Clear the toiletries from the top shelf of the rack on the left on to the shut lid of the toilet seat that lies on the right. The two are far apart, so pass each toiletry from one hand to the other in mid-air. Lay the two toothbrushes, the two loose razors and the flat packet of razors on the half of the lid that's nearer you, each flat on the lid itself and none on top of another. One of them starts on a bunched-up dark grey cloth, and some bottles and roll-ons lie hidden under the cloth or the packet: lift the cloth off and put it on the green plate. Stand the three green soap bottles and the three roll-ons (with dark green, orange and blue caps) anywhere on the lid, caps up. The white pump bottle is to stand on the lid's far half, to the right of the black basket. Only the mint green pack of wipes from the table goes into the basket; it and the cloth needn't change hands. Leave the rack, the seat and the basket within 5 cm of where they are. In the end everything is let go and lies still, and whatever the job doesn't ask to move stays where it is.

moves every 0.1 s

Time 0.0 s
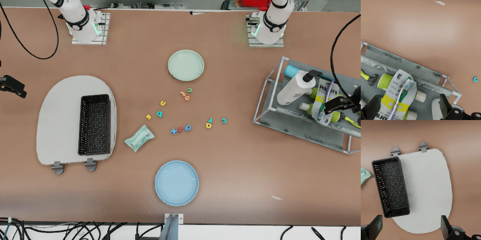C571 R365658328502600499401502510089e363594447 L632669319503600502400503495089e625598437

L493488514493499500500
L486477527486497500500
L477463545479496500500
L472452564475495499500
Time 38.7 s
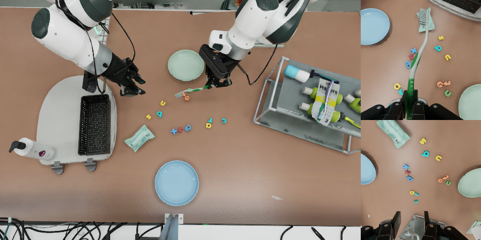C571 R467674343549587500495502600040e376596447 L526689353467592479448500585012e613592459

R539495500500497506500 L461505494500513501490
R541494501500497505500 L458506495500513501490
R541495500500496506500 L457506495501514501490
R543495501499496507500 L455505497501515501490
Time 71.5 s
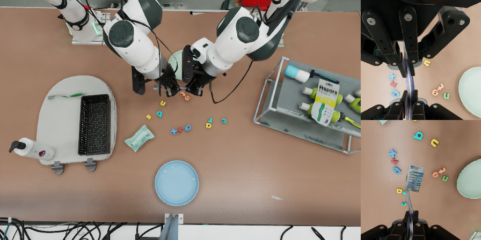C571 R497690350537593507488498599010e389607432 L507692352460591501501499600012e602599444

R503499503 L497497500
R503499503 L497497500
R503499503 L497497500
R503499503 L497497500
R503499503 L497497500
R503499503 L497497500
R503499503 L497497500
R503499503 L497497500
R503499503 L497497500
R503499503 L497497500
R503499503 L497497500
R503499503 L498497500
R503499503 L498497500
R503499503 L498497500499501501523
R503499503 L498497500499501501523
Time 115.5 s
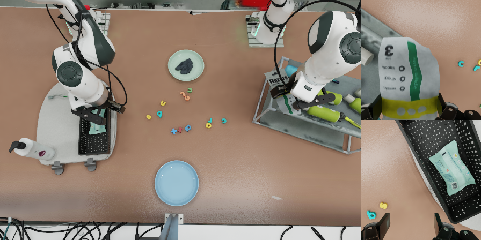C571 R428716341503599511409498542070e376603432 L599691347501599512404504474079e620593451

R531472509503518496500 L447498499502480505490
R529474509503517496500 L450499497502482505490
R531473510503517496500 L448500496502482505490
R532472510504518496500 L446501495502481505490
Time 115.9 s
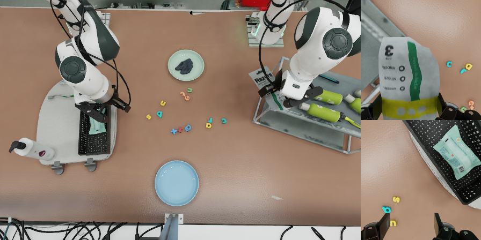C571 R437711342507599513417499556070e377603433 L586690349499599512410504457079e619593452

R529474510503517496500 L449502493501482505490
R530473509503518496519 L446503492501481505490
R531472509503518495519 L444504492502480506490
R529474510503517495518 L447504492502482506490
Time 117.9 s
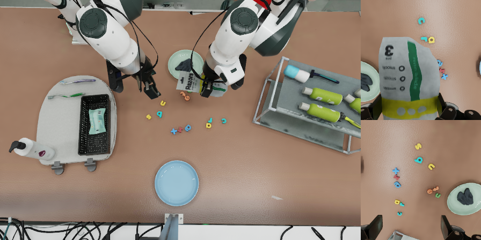C571 R478680349530595507479499598089e384601439 L521689355486599502482500402079e605598445

R529475506500517493500 L449506491502483503490
R527477506500516494500 L453505490502484503490
R521481506501513495500 L462506488501488502490
R518490505501510495500 L474506487501493502490
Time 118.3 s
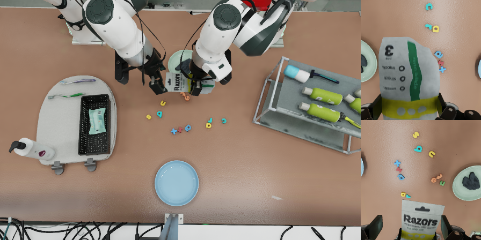C571 R485676350533594503491500600089e385601440 L510689356484599501495500400079e601600443

R515498503500508496500 L484506486500496501490
R513503502500507496500 L490506486
R512507502500506497500 L492505486
R511509502500505497500 L492505488
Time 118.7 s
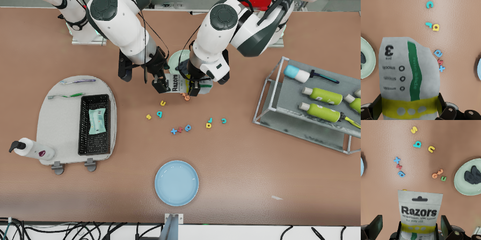C571 R489676351535594501496500600089e385601440 L508689355484599500498500400079e600601442

R511509501500505497500 L492505488
R511508500500505497500 L493506489
R511508500500505497500 L494505491
R509506500500504497500 L497503494
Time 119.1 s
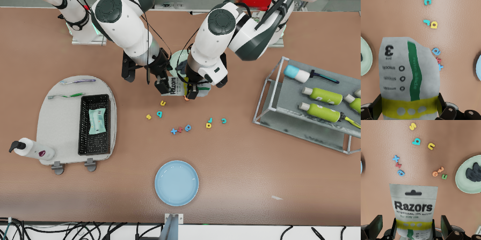C571 R491678351536593501499500600089e386601440 L506691353483599501499500400079e599602439

R507504500500503498500 L499500497
R505502500500503498500 L501498500
R504501499500503498500 L503497502
R503500499500503498500 L503498503
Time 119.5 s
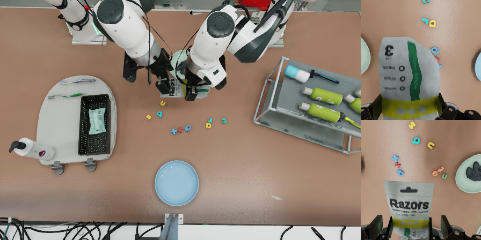C571 R492679351536593501499500600089e387601440 L505691352483599500499500400079e598603438

R503500499500503498500 L503498503
R503501500 L503498503
R502501501 L503498503
R502501502 L503498503
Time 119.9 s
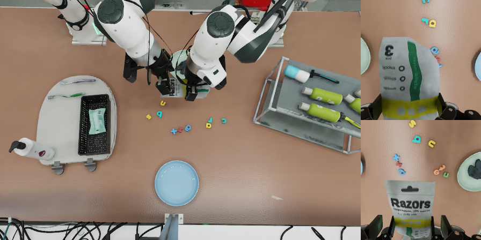C571 R493679351537593500501500600089e387601440 L505691352483599500499500400079e598603438

L503498503
L503499503
L503499504
L504500504
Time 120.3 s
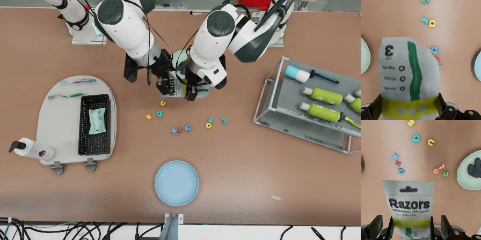C571 R493679351538593500502499600089e387601440 L505691352483599500499500400079e598603439

L503501503
L503501503
L502501502
hold
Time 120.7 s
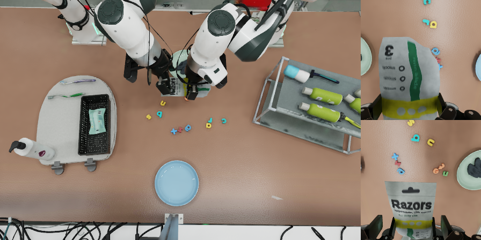C571 R493679351538593500502499600089e387601440 L506691353483599501499500400079e599602439

hold
hold
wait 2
R501508500500500498500
R502516500500500497500
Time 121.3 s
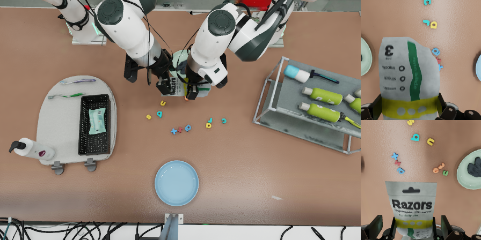C571 R494680351539592500502499600089e387601440 L506691353483599501499500400079e599602439

R502521501499499497500
R501519501
R502517500
R504514500
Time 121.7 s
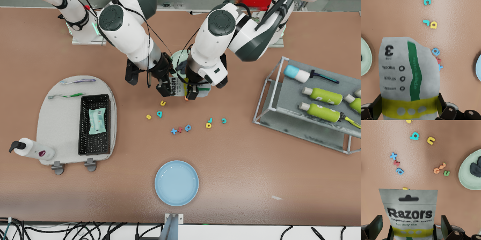C571 R494685352540592499503500600089e387601440 L506691353483599501499500400079e599602439

R506512499
R507513499
R508513498
R509514498
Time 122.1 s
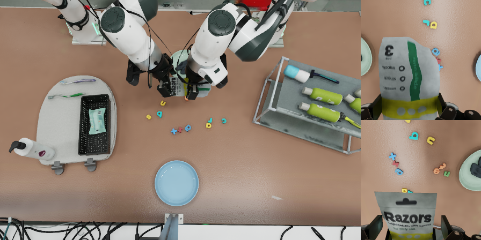C571 R494687352540592499503500600089e387602439 L506691353483599501499500400079e599602439

R509515497
R508512497
R506510497
R505509498
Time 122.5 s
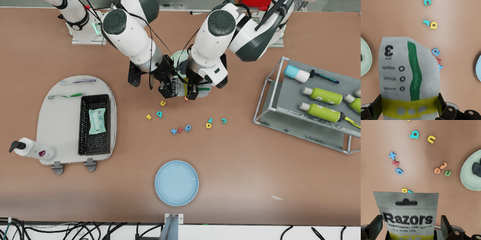C571 R495688352540591499503500600089e387602439 L507691353483599501499500400079e599602439

R505508498
R505508498
R505508498
R505508499
R505507499501499499460 L498499499
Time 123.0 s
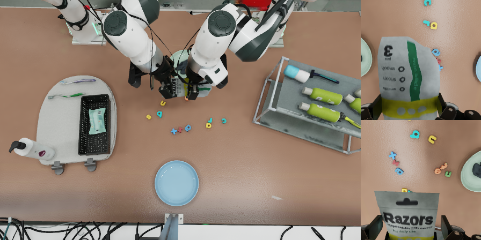C571 R495690352540591499502500600088e388603438 L507691353484599501499501400079e599602439

R504505499501499499460 L498499499
R504501499501499499460 L498499499
R503498502501499499460 L496497498
R502498503501499500460 L495497499
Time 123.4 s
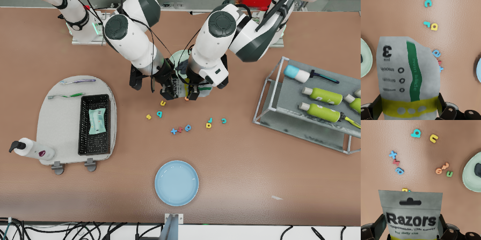C571 R496691351541591499502500600080e388603437 L507692353484599501499501400079e599602439

R502498503501500500460 L495497499
R502498503 L495497499
R502498503 L495498499
R502498503 L495498499
R502498503 L495498499
R502499503 L495499499
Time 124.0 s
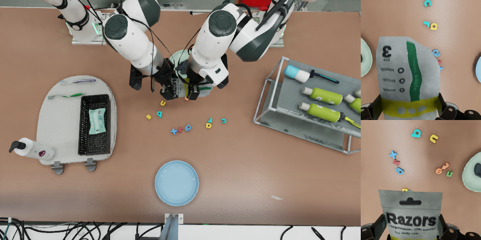C571 R496691350541591499501500600080e388603437 L507691353484599501499501400079e599602439

R502499503 L496500500
R502500504 L496500500
R502500504 L496500500
R502500503 L496500500
R502500503 L496500500
R503500503 L496500499
R503500503 L496500499
R503500503 L496500499
R503500503 L497500499
R503500503 L497501499
R503500503 L497501499
R503500503 L497501499
R503500503 L497501499500500501514
R503500503 L497501499500500501510
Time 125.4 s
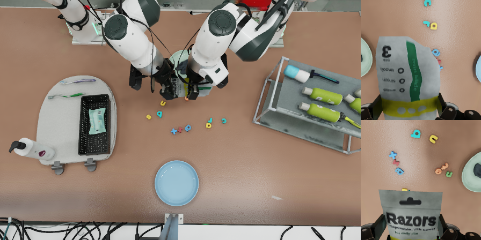C571 R496691351541591500501500600080e388603437 L507691353484599501499501400080e599602439

R503500503 L497501499500500501510
R503500503 L497501499500500501508
L502504500
R497498497 L506505499
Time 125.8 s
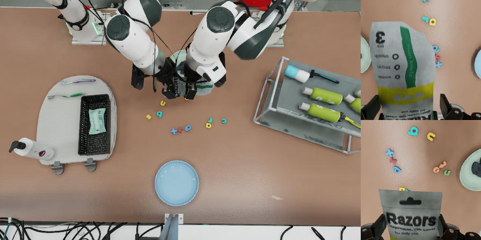C571 R497691352541591501501499600080e389604437 L505689353482598499498499400089e599602440

R496498497 L507506498
R496498497 L507506498
R496498497 L506506498
R496498497 L506506498
R496498497 L506506499
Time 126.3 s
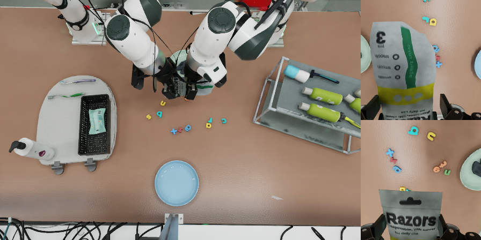C571 R497691352542591501501499600080e389604437 L505689353482598500499500400089e599602439

R485509498 L511493500
R475521499 L516481501
R472525500 L517476502501501498500
R461526502499499500490 L527476506501503498500
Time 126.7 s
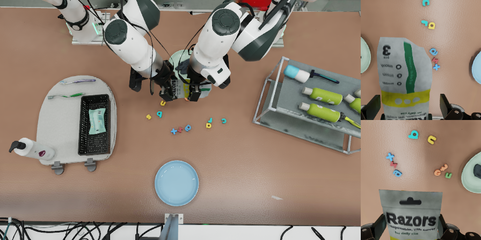C571 R494695351541591501502498600080e388604437 L508688350482598500501500400089e600602440

R453520503 L537479511501505498500
R446514503498498499490 L544484516501506498500
R454507503497498499490 L536489519501505498500
R452504504497498499490 L538493523501505499500
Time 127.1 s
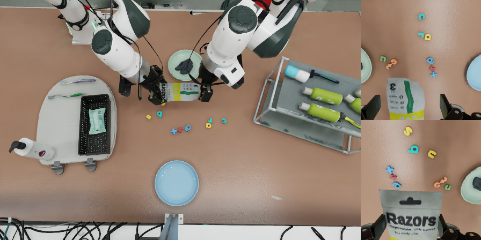C571 R483701351542591502501497600080e384602438 L519685349484599500498499400089e604599442

R451504505497499499490 L539495525501505499500
R446506505497499499490 L545497526501505499500
R455504504497499499490 L536497524501504499500
R452505504497499499490 L537496523501505499500
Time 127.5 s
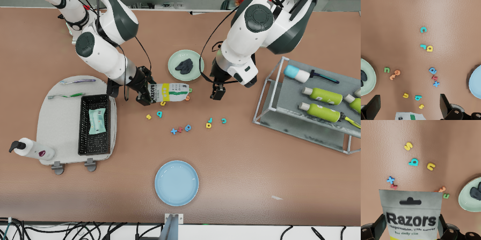C571 R473703351543590503500497600080e381599441 L529685351486599501496500400089e607596446

R451505504497499499490 L538496523501505500500
R446507504497499499490 L543497523501505500500
R455505504497499499490 L534497522501504500500
R453504504497499499490 L536497522500505500500
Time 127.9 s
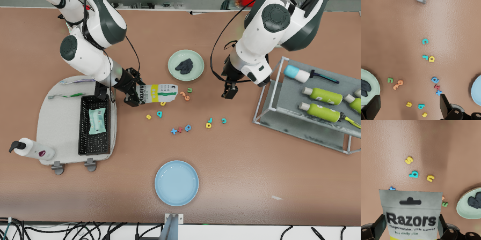C571 R461706351544590503499497600080e377597444 L541686352487599501493501400089e612594451

R451504505497499499490 L537497523500505500500
R446505506497498499490 L542497523500506499500
R455504506 L533496521500504500500
R454504507 L535496521500504500500
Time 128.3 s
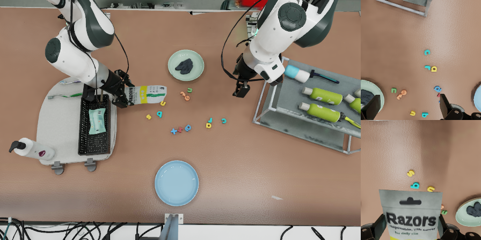C571 R449708350545589502499498600080e374596446 L552686354489599502491501400089e615592456

R453504508 L536497522500505500500
R448505508499498499490 L542498522500506500500
R457502508 L533497521500505500500
R455502507 L535497521500504500500
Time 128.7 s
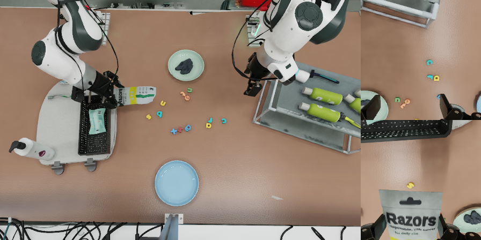C571 R439710350545589503498498600080e372595448 L562687355490599502488501401089e618591460

R454503508498498498490 L536497522500505499500
R449504509498498498490 L541497522500505499500
R458503509 L533497520500505499500
R456503508 L536497520500505499460
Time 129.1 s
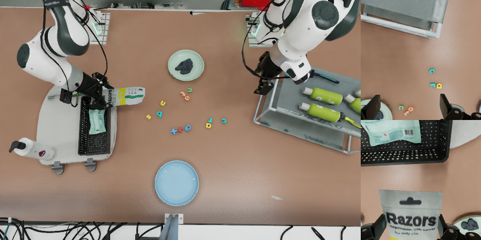C571 R426713350546589503497498600080e369594449 L574688357490599502486501401089e621590464

R456502508499499498490 L538497521500505498460
R451504509499498498490 L543498522500506497460
R459502508 L535497520500505497460
R457502508498499498490 L538497520499505497477
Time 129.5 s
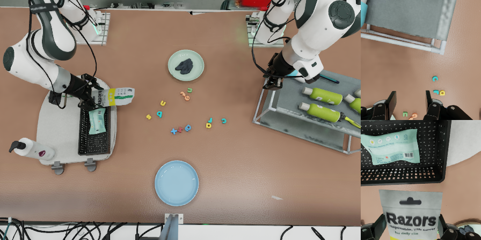C571 R414715350547588504496498600080e367594449 L584688359489599503484501401041e624590468

R457503508498499498490 L541497520499506496482
R452504509498498498490 L547498521499507496500
R461502509498498498490 L538497519499506496500
R459502509498499498490 L539497520499505496500
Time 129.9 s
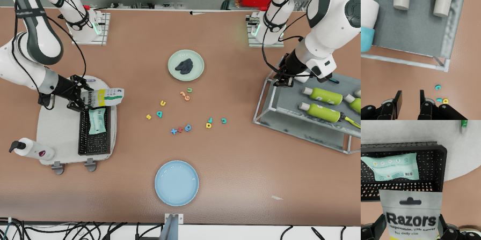C571 R403717351548588504495498600080e365594449 L595689360490600502482500402031e626590471

R458503508 L540497520499506496500
R453505509498498498490 L545498520499506496500
R462503508 L536498519500506496500
R460505508 L538498519500506496500
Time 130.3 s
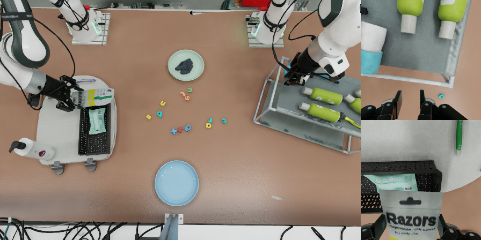C571 R392719351549587504495499600080e363594449 L606690362492600502479500402031e627590474

R458507507 L539498520500506496500
R452509507499498499490 L544498520500506496500
R460509507 L535497519500505496500
R457511506 L536497519499506496500
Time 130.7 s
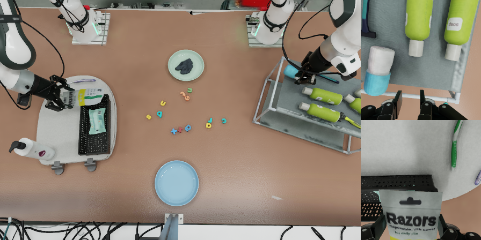C571 R382719352551586503495500600080e361594449 L616690363493600502477500403031e629590476

R455513505500497500490 L537497519499506496500
R450514504500496500490 L542498520499507496500
R459512503501496500490 L534497518500506497500
R455513502501496500490 L535497518500506497500
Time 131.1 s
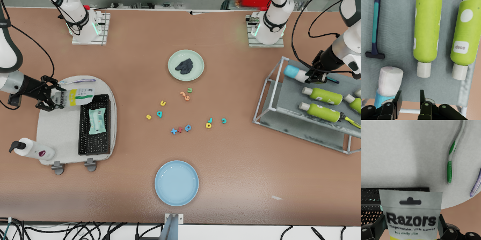C571 R371722353553585502495500600080e358595446 L629691365494600502474500403031e630590478

R453514502501496501490 L536498518500506496500
R447515503501495501490 L542498519500506496500
R456513504501496501490 L532497518500505496500
R454515504501496501490 L533497518499506497500
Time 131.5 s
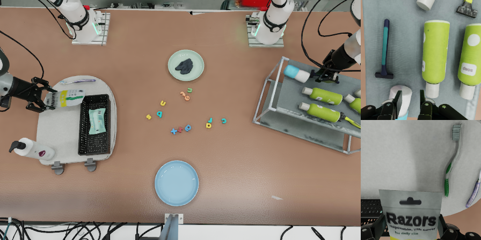C571 R360724352554584503494500600080e355597443 L640692366496600502472500404031e631590479

R453518504501496501490 L535497518499506496500
R451520505501495502490 L538498517499507496500
R458518505501495502490 L531497516499506497500
R468523505501496502490 L526497514499505497500
